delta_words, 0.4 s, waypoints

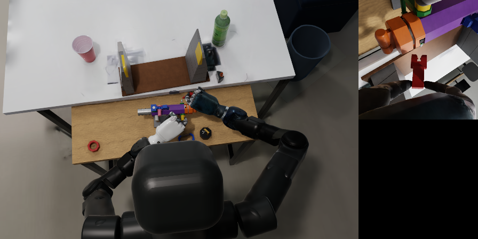R 33 1104 487, -45 63 63, -84 -53 -7, 14, tips -19 99 156, -25 138 169, -25 101 110, -42 106 103, -57 111 98. L 2 1157 402, 42 53 74, 77 -64 2, 15, tips 7 96 164, 3 129 176, 26 102 112, 42 102 104, 58 110 101. Camera 1219, -1 95 33, 100 1 0

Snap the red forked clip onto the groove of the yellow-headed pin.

R left 5 down 3 near 3 ccw 1 close 14t500500500i500500500 L right 0 close 15t500500500i500500500
